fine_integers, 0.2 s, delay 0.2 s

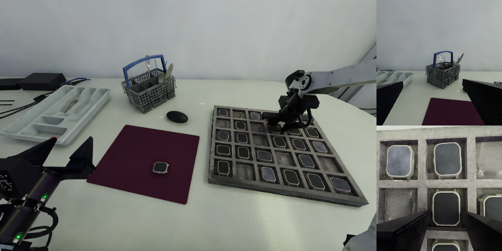R 429 -348 37, 18 -4 -98, -15 -99 1, 45. L 241 296 202, 100 1 -4, 1 -100 2, 88. Camera 32 8 481, 69 1 -73, 1 -100 -1
42924,-34809,3709,30972,-2313,2835,4548,24122,29584,20212,22554,252,21764,8780

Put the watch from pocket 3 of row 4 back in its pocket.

40673,-27236,7388,31243,992,3199,5182,24122,29584,20212,22554,252,21764,8780
